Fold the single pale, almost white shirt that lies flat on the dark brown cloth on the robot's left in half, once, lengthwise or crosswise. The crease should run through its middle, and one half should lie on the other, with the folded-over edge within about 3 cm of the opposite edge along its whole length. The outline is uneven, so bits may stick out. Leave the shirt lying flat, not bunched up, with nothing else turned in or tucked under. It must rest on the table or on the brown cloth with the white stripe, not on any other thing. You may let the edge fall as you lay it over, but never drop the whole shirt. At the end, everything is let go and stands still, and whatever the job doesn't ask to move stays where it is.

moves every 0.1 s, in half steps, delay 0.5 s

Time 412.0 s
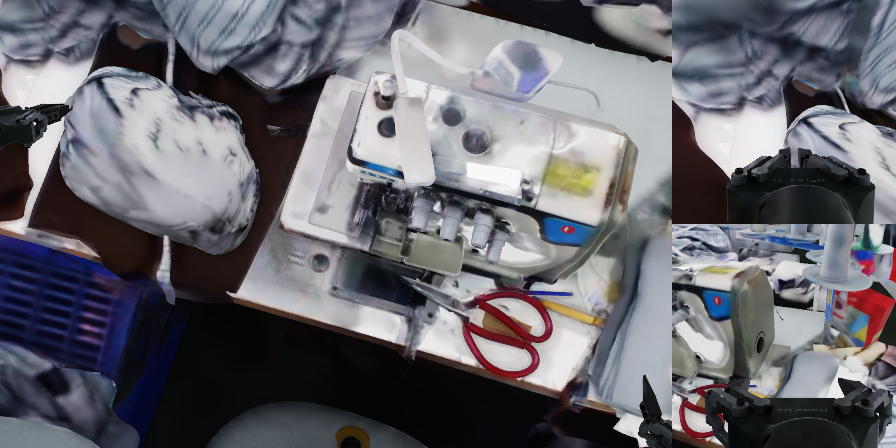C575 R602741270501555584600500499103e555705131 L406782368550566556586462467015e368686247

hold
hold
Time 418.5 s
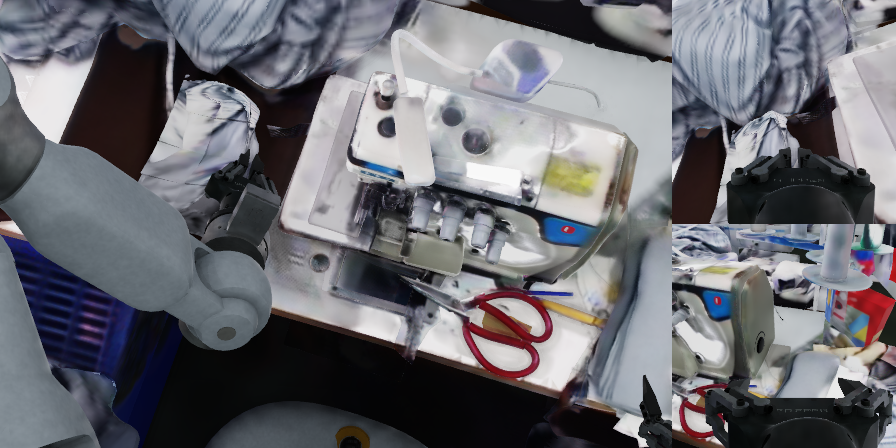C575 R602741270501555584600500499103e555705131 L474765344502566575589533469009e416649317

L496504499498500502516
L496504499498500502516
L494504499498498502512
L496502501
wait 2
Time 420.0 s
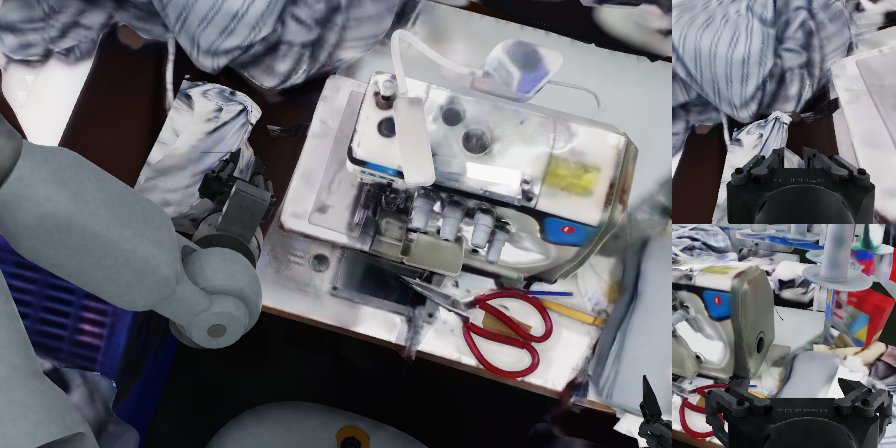C575 R602741270501555584600500499103e555705131 L472761342507568573591525468026e405645311

L486484491498500492510
L488488490499500494500
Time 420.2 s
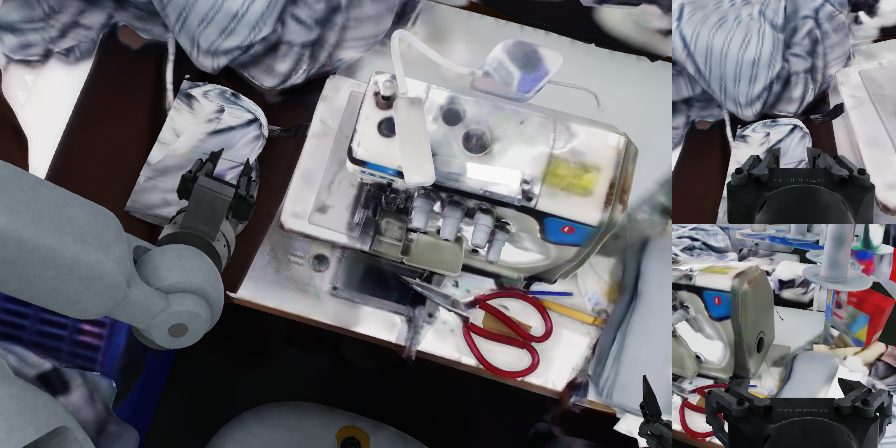C575 R602741270501555584600500499103e555705131 L467755339514570570593515466037e389641297

L488488492499500496500
L490494492
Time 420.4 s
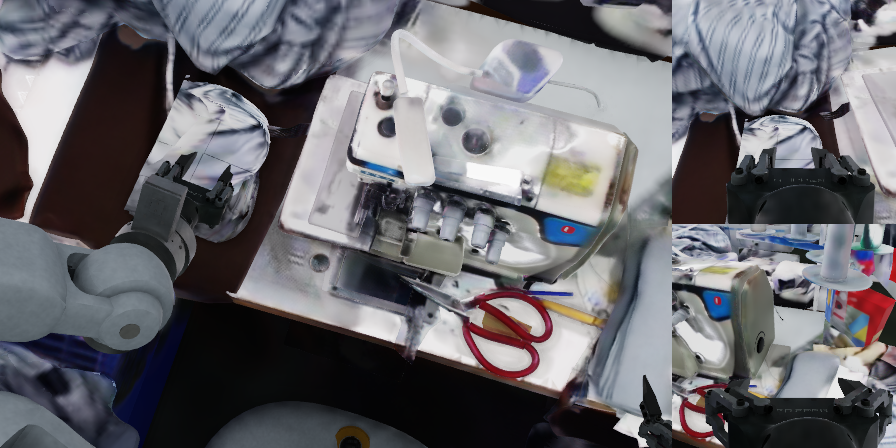C575 R602741270501555584600500499103e555705131 L461752335518572567594508467049e375642282

L492494493499500496500
L492494493
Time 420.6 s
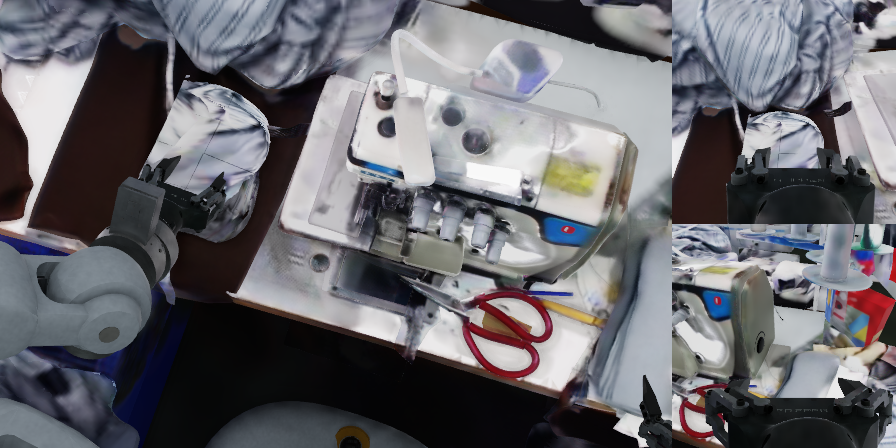C575 R602741270501555584600500499103e555705131 L460750334520572567594505467059e372640276

L492494493497502497500
L495494495
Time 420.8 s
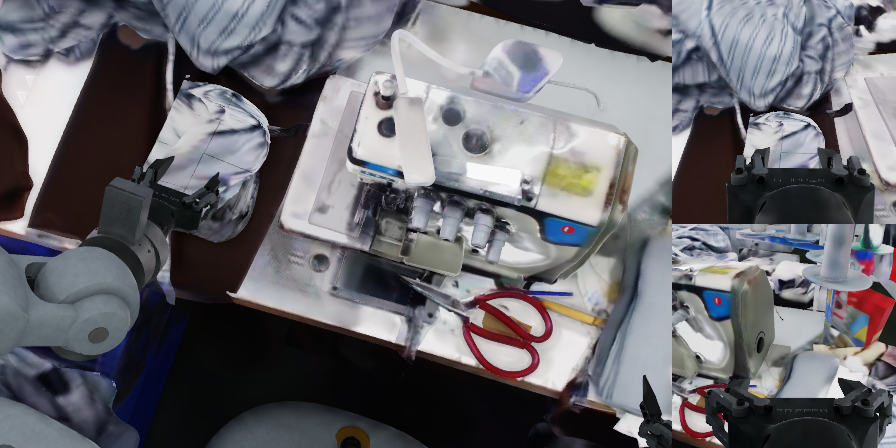C575 R602741270501555584600500499103e555705131 L458749334521571567594503467059e373634276

L498494498
hold
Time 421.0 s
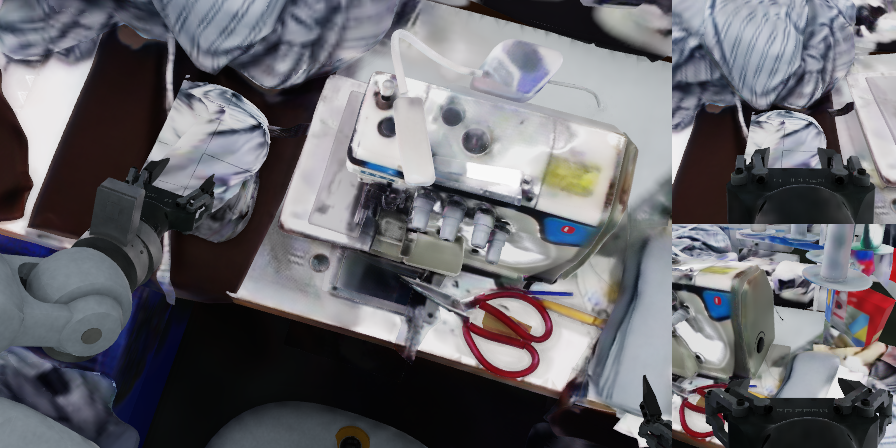C575 R602741270501555584600500499103e555705131 L457749333521571567594502467059e375630277

L504498499
hold
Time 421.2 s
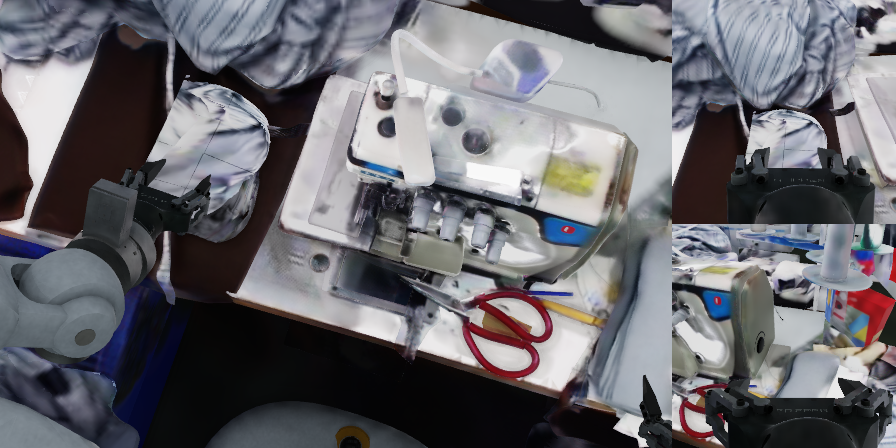C575 R602741270501555584600500499103e555705131 L456748332523572566594501467059e376626277

hold
hold
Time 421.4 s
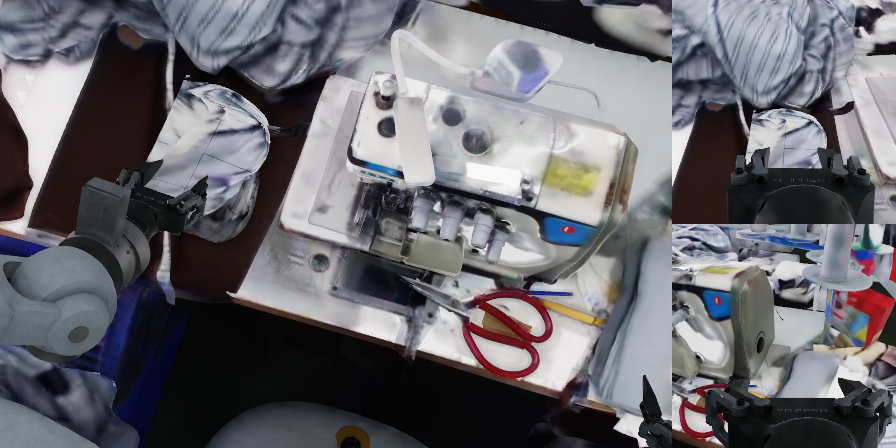C575 R602741270501555584600500499103e555705131 L455748333523572566594501467059e377624277

hold
hold
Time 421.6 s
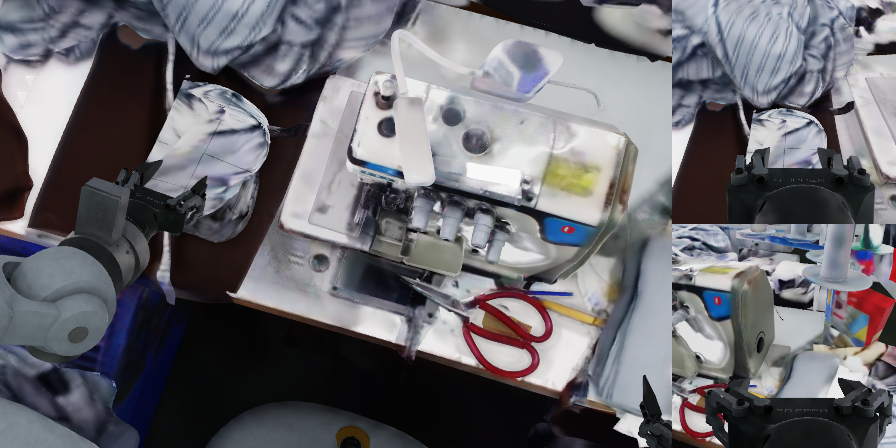C575 R602741270501555584600500499103e555705131 L455748332523572566594501467059e377624277

hold
hold
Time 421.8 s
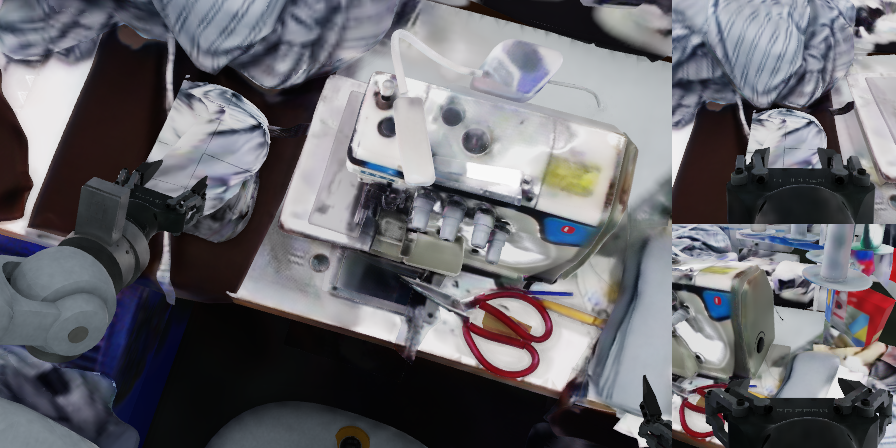C575 R602741270501555584600500499103e555705131 L455748333523572566594501467059e377624277

hold
hold
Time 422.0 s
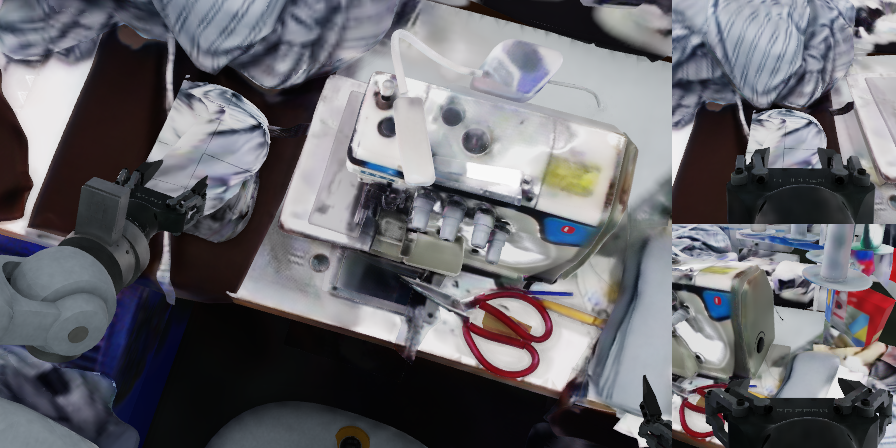C575 R602741270501555584600500499103e555705131 L456748332523572566594501466059e377624277

hold
hold
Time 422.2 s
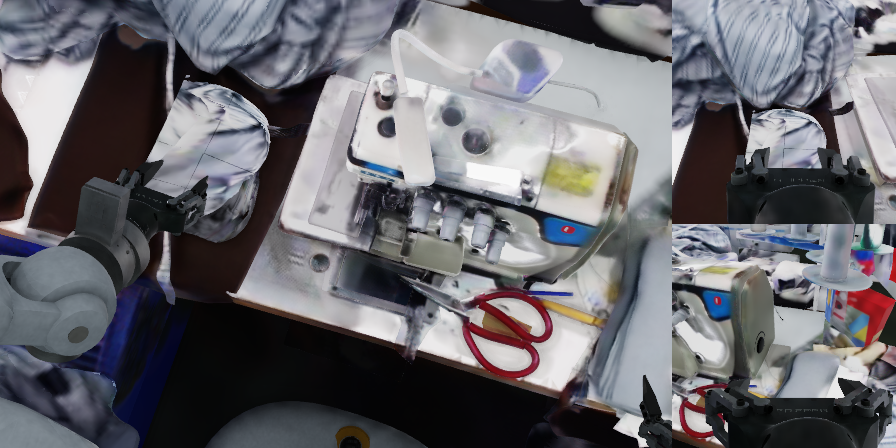C575 R602741270501555584600500499103e555705131 L456748332523572566594500466059e377624277

hold
hold
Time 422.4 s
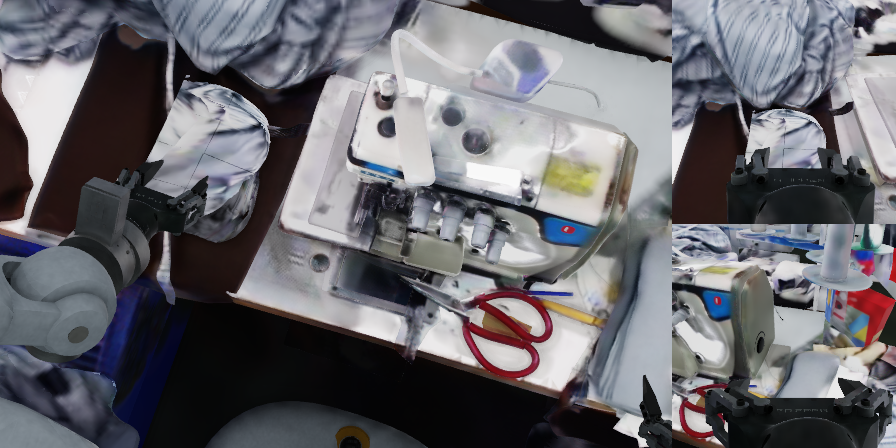C575 R602741270501555584600500499103e555705131 L456748332523572566594500466059e377624277

done
